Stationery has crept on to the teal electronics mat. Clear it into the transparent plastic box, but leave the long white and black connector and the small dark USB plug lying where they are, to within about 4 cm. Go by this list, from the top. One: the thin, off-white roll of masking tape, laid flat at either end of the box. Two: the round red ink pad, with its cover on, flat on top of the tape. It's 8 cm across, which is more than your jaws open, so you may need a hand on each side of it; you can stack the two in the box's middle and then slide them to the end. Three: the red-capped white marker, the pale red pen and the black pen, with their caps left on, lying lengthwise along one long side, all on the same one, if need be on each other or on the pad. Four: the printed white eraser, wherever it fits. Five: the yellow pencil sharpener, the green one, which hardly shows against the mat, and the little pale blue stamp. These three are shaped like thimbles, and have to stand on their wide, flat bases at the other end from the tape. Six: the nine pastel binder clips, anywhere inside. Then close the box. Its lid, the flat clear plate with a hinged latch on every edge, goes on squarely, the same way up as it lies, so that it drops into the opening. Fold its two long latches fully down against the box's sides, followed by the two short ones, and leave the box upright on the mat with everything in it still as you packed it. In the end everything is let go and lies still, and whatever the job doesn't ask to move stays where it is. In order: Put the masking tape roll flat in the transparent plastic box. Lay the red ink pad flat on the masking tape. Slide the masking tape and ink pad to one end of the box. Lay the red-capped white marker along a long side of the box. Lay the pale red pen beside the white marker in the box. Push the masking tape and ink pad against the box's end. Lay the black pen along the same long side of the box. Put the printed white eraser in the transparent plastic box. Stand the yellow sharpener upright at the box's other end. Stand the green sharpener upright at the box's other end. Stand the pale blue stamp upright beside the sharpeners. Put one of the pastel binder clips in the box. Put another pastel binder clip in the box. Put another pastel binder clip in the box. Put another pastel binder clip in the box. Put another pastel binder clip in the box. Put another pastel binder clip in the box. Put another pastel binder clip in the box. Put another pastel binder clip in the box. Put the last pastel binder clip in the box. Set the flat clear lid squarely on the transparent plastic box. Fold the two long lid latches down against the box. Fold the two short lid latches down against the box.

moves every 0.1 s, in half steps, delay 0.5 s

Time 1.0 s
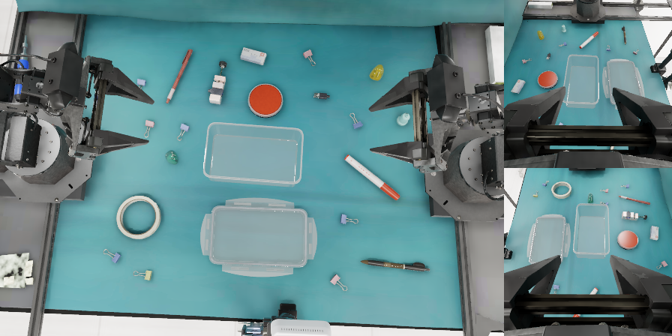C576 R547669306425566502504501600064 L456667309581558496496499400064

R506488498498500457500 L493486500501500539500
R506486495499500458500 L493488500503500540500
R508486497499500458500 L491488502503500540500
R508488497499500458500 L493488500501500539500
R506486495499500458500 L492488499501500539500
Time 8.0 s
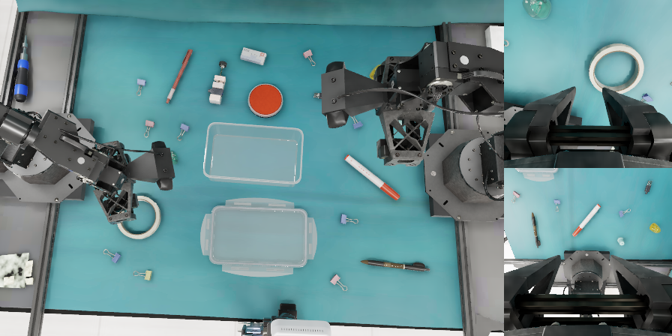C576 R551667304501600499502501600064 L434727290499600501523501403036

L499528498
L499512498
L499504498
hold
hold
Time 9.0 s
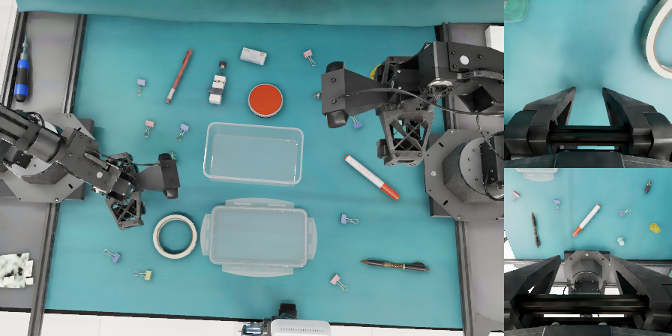C576 R551667304501600499502501600064 L433740289499600501523501403036

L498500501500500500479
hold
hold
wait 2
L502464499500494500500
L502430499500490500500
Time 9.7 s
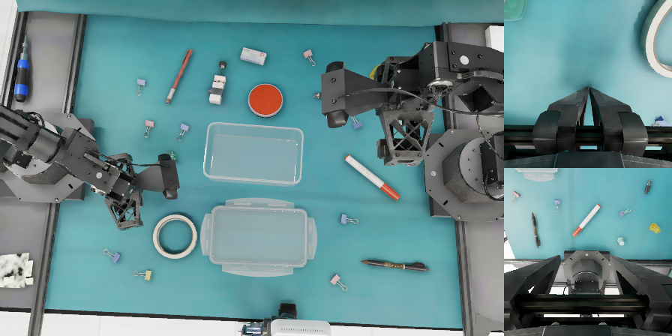C576 R551667304501600499502501600064 L433741289499600501523501403000

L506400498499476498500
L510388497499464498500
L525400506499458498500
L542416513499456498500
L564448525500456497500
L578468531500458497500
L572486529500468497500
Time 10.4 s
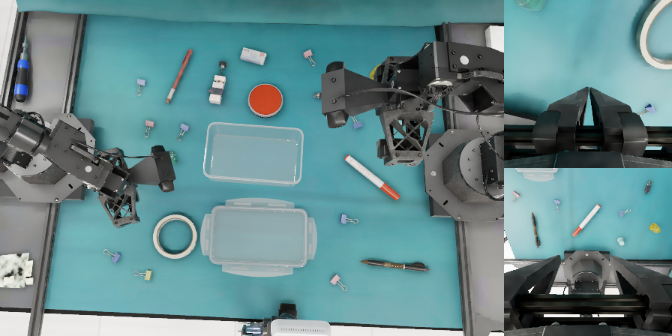C576 R551667304501600499502501600064 L433725290498600501538502408000

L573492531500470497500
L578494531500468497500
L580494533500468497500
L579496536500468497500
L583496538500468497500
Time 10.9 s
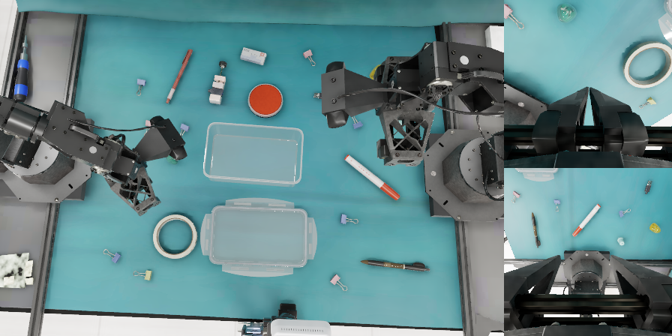C576 R551667304501600499502501600064 L443717294498600500562501421000

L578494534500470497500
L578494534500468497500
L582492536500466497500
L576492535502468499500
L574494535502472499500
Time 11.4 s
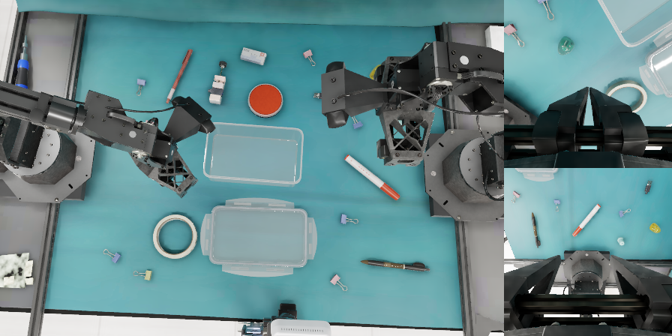C576 R551667304501600499502501600064 L458717300498600500578501438000

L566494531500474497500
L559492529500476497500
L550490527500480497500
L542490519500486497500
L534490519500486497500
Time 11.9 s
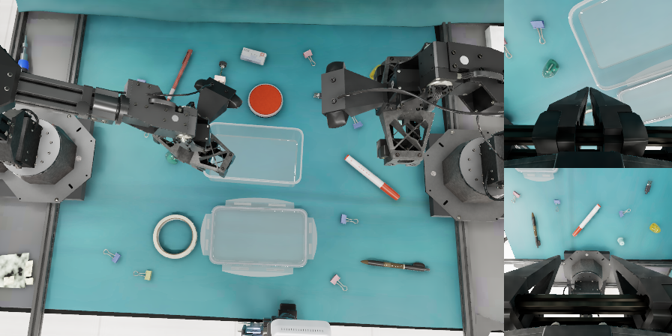C576 R551667304501600499502501600064 L475718307498600500591502460000

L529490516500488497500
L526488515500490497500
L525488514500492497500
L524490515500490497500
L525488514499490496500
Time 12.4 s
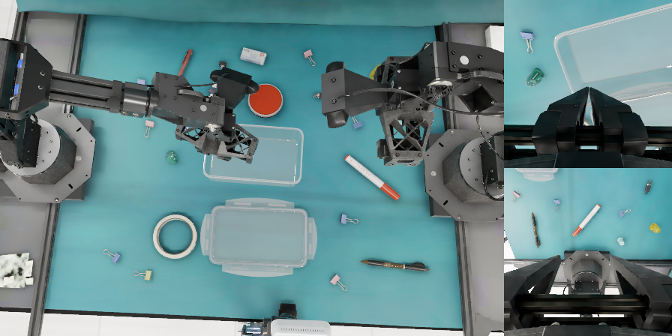C576 R551667304501600499502501600064 L483718311497600500596502471000

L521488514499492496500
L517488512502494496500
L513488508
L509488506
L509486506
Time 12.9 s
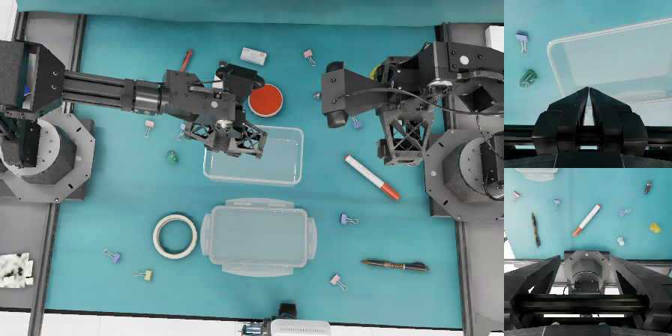C576 R551667304501600499502501600064 L486718312497600500597502476000

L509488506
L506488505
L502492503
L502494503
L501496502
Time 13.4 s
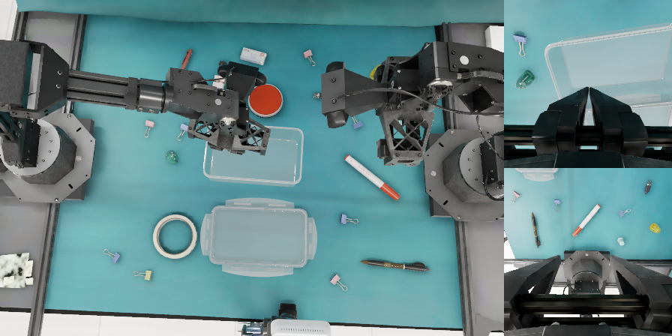C576 R551667304501600499502501600064 L487718313498600500597502478000

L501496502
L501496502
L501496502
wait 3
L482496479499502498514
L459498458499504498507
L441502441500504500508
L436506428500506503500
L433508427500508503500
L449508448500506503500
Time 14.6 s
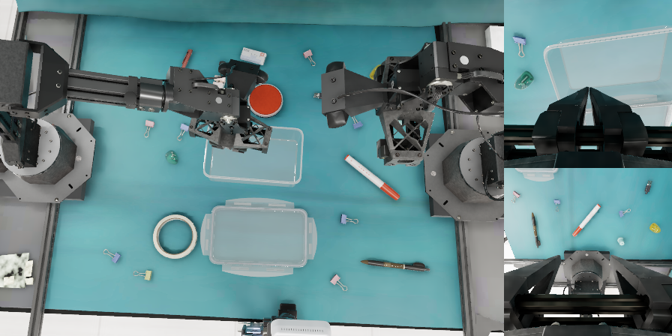C576 R551667304501600499502501600064 L487717313499600501598501479006

L449510448500506503507
L441512444500506503507
L432512436500508503500
L447512449500506503500
L449512451500506503508
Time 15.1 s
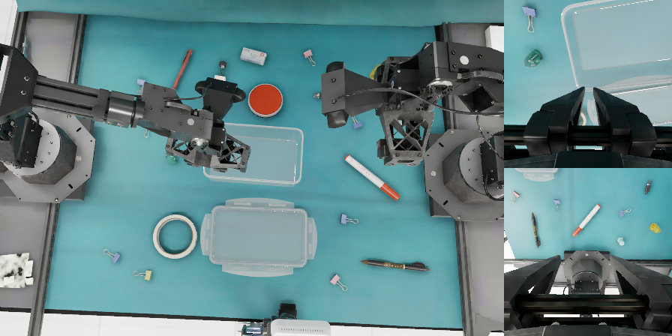C576 R551667304501600499502501600064 L477716302500600501597500477011

L441512447501504504508
L433514437501506504505
L446514451501508504500
L445514453501506504507
L445514456501504504507
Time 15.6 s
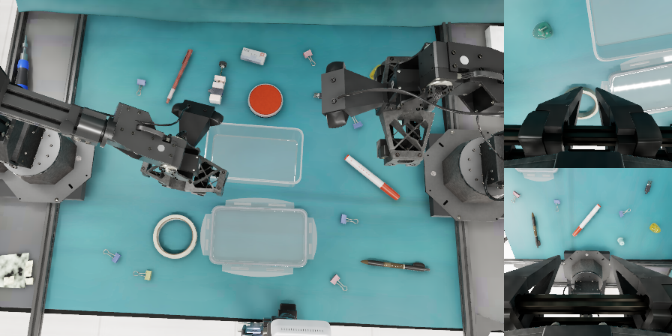C576 R551667304501600499502501600064 L467716292501600500597499476020

L443516453502506506500
L449516458502508506500
L459516468501506504500
L469524478
L475530486502504503500
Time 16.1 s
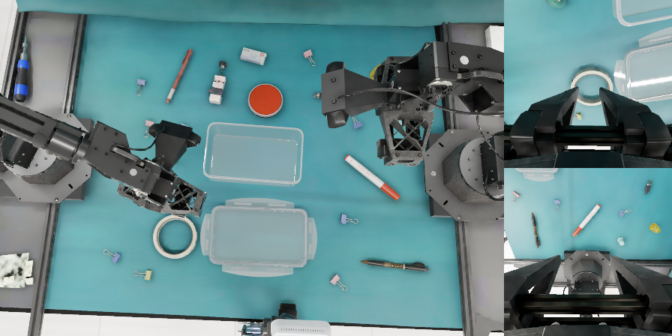C576 R551667304501600499502501600064 L457716281501600500597499475031

L478532491504502505500
L478532491502504506500
L480534493503504508500
L480534493503504508500
L477536492503504508500
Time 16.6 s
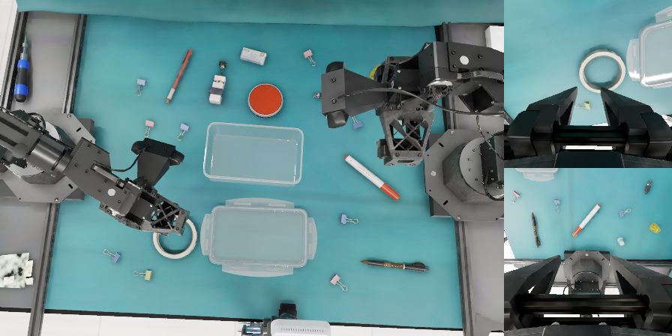C576 R551667304501600499502501600064 L451717275502600499596498473031

L480534493503502508500
L482530499504502509500
L484524499505502506500
L483524500505502506500
L483522500503504508500
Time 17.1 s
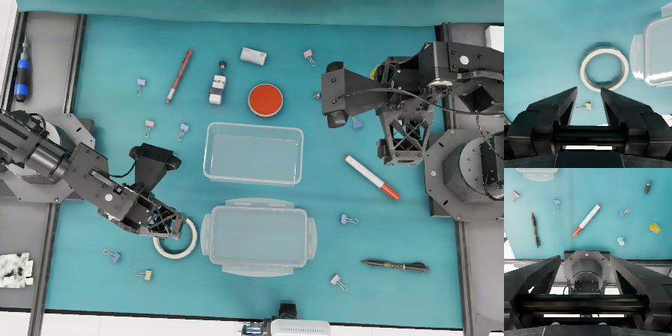C576 R551667304501600499502501600064 L450719273503600499596497472031

L484522499503504508500
L487516500502502506500
L492510499
L496506501
hold
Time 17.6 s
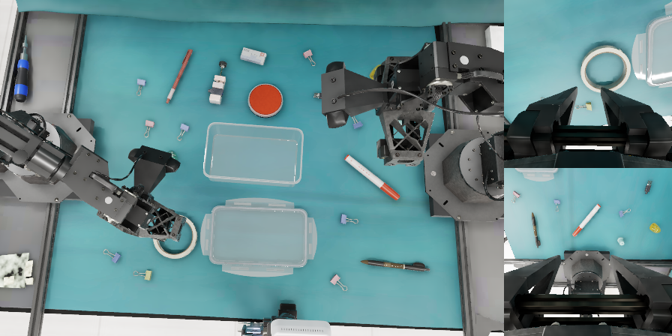C576 R551667304501600499502501600064 L449721273502600499596498472031

hold
hold
hold
L498528491
L497556482
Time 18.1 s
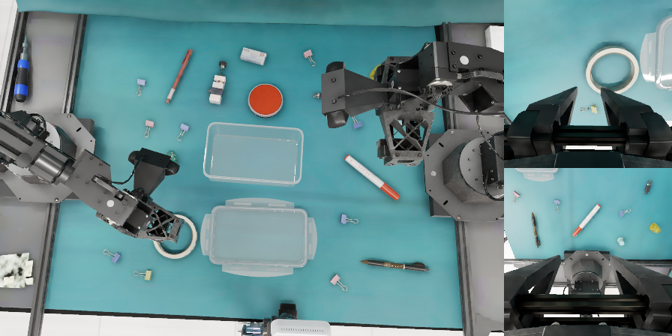C576 R551667304501600499502501600064 L447723273499600500596501471031

L496548485
L497550492
L499558498
L500558500
L500550500
L499528498
L497512500
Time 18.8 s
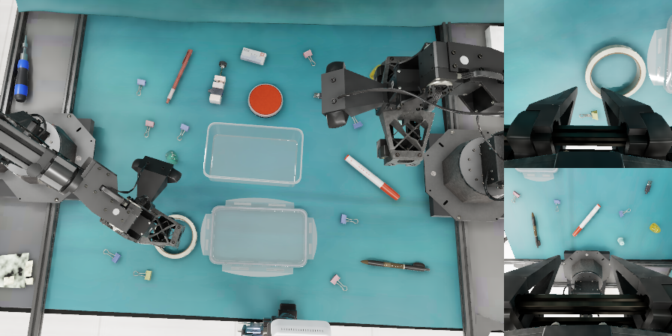C576 R551667304501600499502501600064 L447733271499600500596501470031

hold
hold
hold
hold
hold
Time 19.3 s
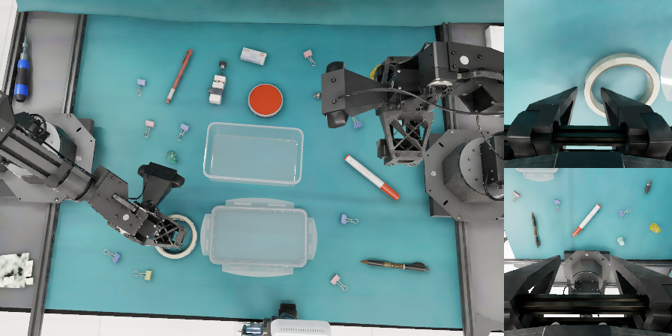C576 R551667304501600499502501600064 L447740271499600500596501470031

hold
L502500499500500500469
L500500500500500500469
L500500500500500500483
L503500500500500500492
L501500502500500500492
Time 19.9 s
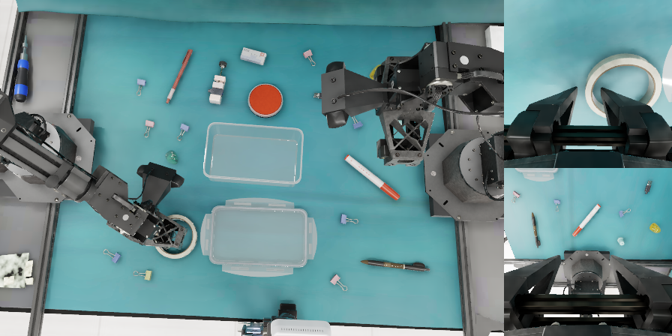C576 R551667304501600499502501600064 L447741271499600500596501471024

L501500502500500500492
L500468500
L502436499
L506396498
L512372499499498496492
L536386525499496496492
L561408552499494496492
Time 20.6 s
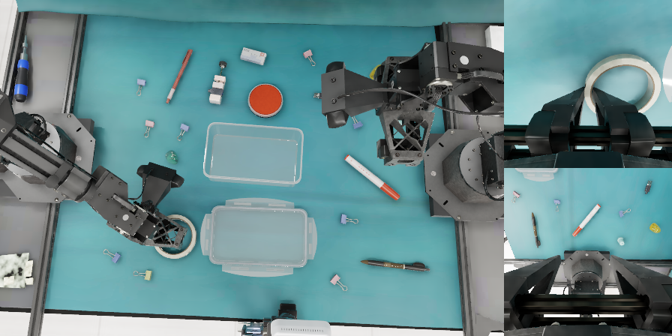C576 R551667304501600499502501600064 L446740271498600501596502471009

L573446568498492497492
L574468569499494496492
L569484563499496496492
L548492541
L548494544
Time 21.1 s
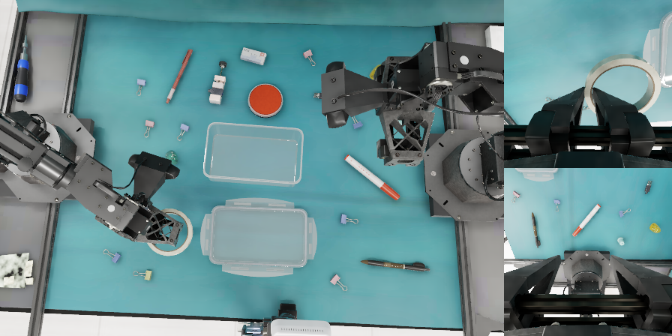C576 R551667304501600499502501600064 L449720274497600501596503471009

L555494551499498498492
L567492563499494498492
L550492547500494497492
L549492546
L555492551
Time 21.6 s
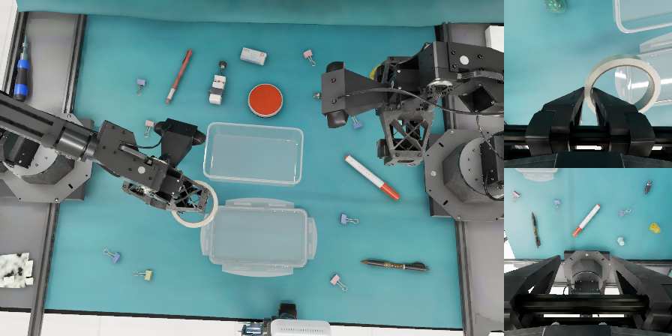C576 R551667304501600499502501600064 L461717286498600501596502473009

L565492564499496496492
L550492550499494496492
L545492547
L545490541
L548488544
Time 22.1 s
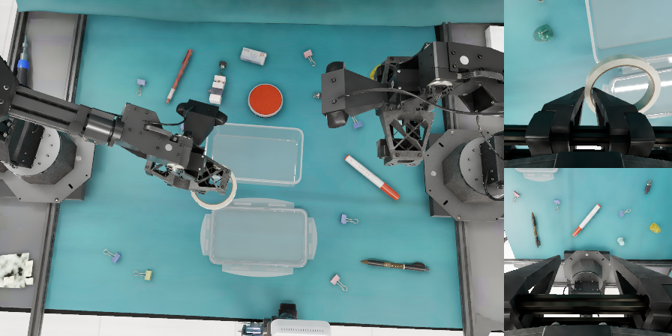C576 R551667304501600499502501600064 L471717296497600501597503475009

L544490542
L536490535
L528490527
L524488522
L524488519499498496492
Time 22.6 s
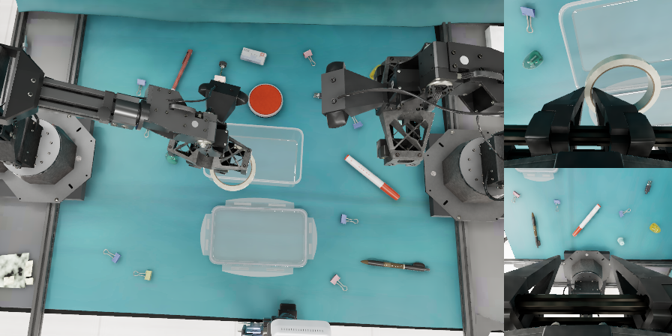C576 R551667304501600499502501600064 L480718306497600500597503476009

L523488520
L521486522
L521486522
L520486520
L516488515
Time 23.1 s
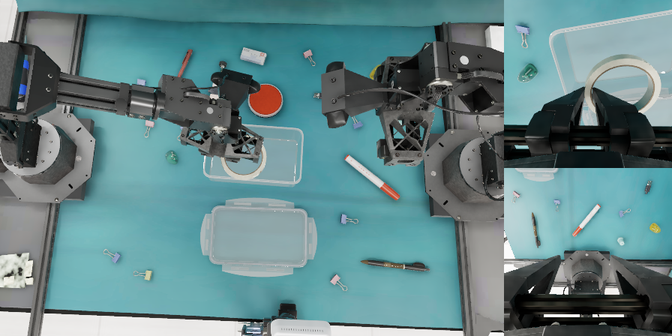C576 R551667304501600499502501600064 L484718310497600500597503477009

L511488512
L512486509
L512486509
L506490508
L505494506
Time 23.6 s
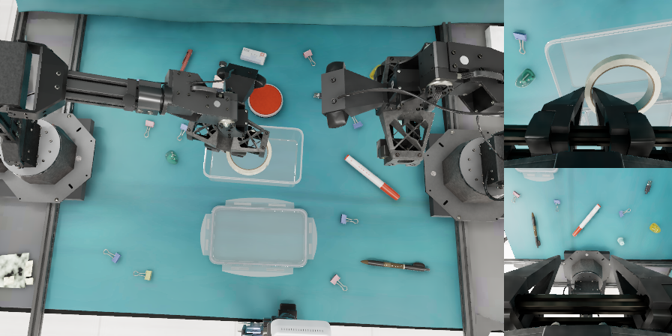C576 R551667304501600499502501600064 L487718312497600500597503477009

L504494502
L503496500
hold
hold
hold
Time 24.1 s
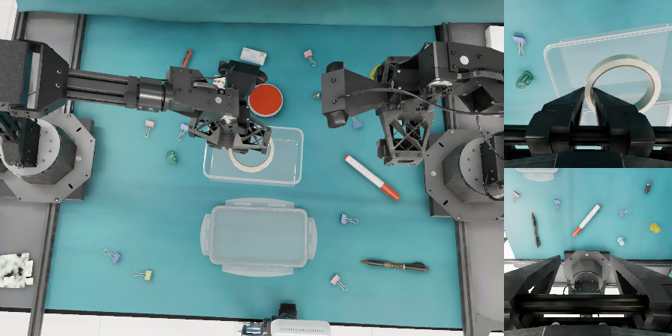C576 R551667304501600499502501600064 L488717314498600500597501478009

L503518500
L505536504
L504564502
L497586502
L494568502
L491564502
L490570500
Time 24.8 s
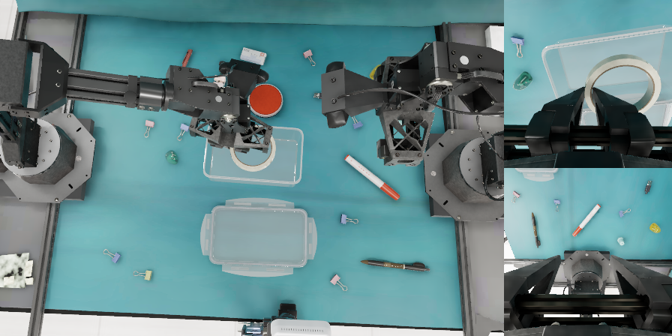C576 R551667304501600499502501600064 L489718314500600500597499478009

L490572500
L490564500
L490542500
L487526500
L487516500
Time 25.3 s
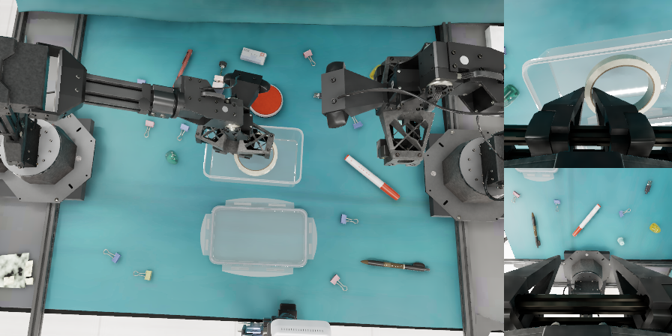C576 R551667304501600499502501600064 L490731314501600500597499478009

L487514500
L489512498501498504514
L489512498501498504514
L491510502501500504511
L494506499
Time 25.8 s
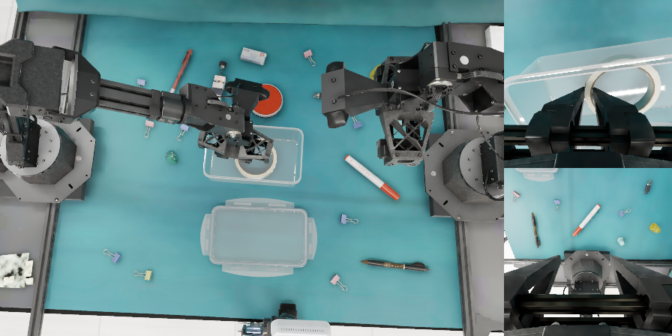C576 R551667304501600499502501600064 L490738314501600500597499478009

L496502498
hold
hold
hold
hold
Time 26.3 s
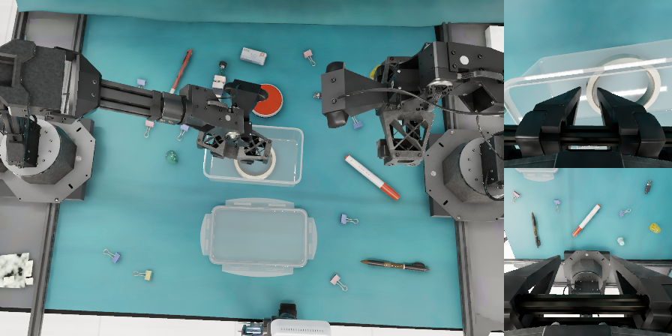C576 R551667304501600499502501600064 L489739314499600500597501478021

L502470499
L500442500
L507414500
L514398499500498493500
L513394500500498493500
L512420499500498493500
L511434502497482492500
L513440500492466493500
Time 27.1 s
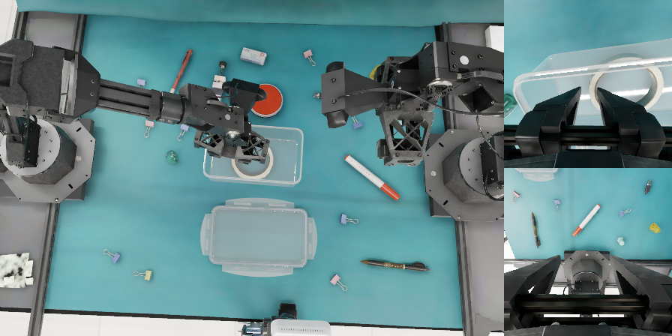C576 R551667304501600499502501600064 L487733314495600500597505478021

L511450512491458494500
L512460523490458493500
L512470533491456492505
L513476538491456492505
L513478538491456492505
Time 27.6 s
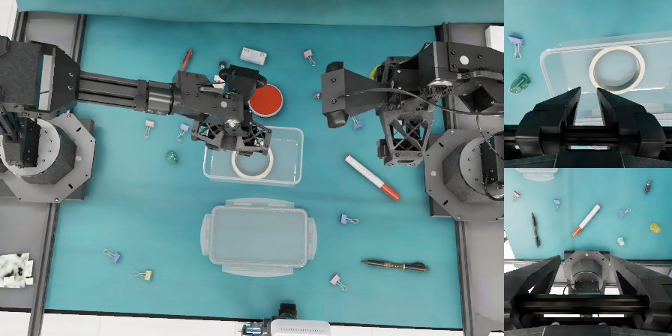C576 R551667304501600499502501600064 L488722313495600498599504487021

L513482538490456490500
L513482538490456490500
L510484537490456490500
R488518514501500504500 L509486538491456492500
R477534530500500507500 L506486538492456489500
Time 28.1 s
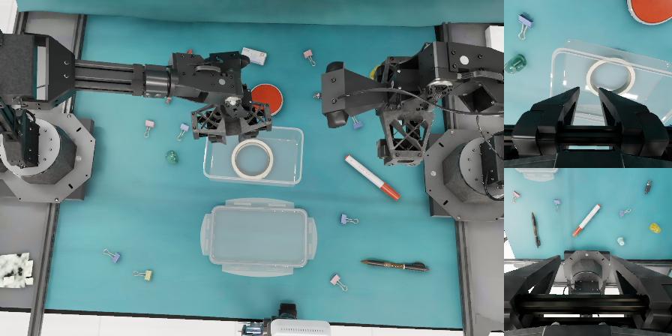C576 R551667304501600499502501600064 L488719319497600491598504520026

R469552543500502510494 L508486534494460489505
R465560551501504512494 L506486531494466489505
R465560551501502512500 L508484527496470491500
R464560549501502512500 L506484525496470491500
R465560551500502513500 L505486526496468491500
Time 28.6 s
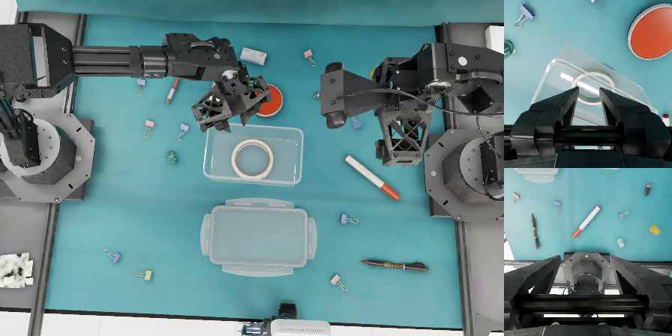C576 R550669306498600499501501600064 L490720327505599485586503552027

R465560551500502513500 L505486526494470489500
R465560551500504513493 L505486526496470491500
R464560549500504513493 L506486528496468491500
R464560549500502513495 L505486526497470490500
R464560549500502513495 L506486528497470490505
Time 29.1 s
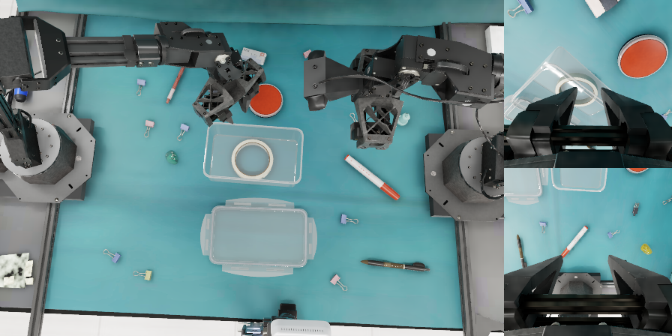C576 R541683317488599500503500600059 L490720333513598484569502572031

R464560549500502513500 L506486528497470490505
R466556548501504514500 L507486530497470490500
R465558551501504514500 L508484527499470488500
R465558551501502514500 L506484528498468487500
R465558551500504513500 L506484528499470488500
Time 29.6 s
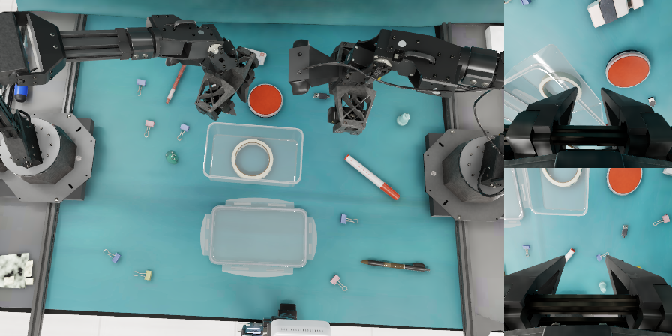C576 R534695327480598500504501600050 L491720338520597486553502585033

R469556548501504512492 L506488528499470488500
R472550543501504512492 L504490525500474490500
R476542535500502510500 L504490522500478490500
R482534529500502510500 L504488519498480491500
R487526522500502507500 L503490518500484493500
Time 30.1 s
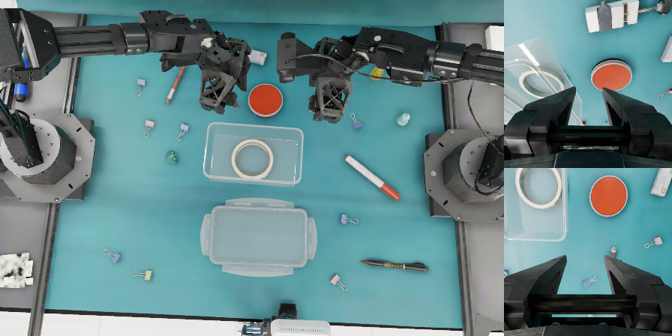C576 R526708337471596501505501600049 L491721343528596490532501595036

R492522516 L504494515500488493500
R496518511 L502500513501490494500
R499518508 L503502510501490494500
R500514507 L503502510501492494500
R500514507 L502506509499492496500
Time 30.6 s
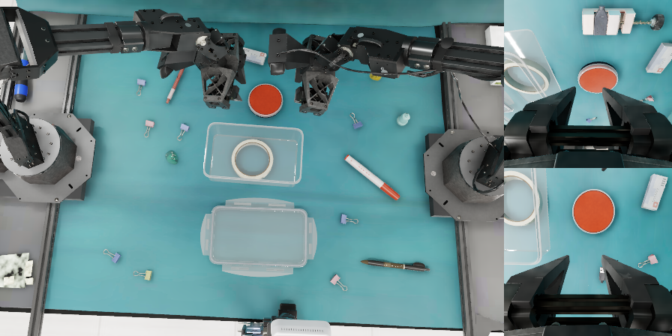C576 R521718345465594502507500600041 L492722347533594494516501599036

R500514507 L503506510499492496500
R500512507 L500510510499492498500
R502508506 L500508507499494498500
R502502506 L501508504
R501498504 L501504504
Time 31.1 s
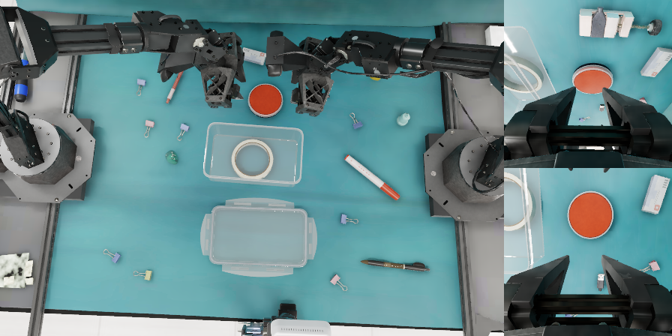C576 R520722345464593502506500600041 L492723348535594496512500599036

R501496504 L501502504
R502496503 L498502504
R504496505 L501500504
R504496505
R500494503
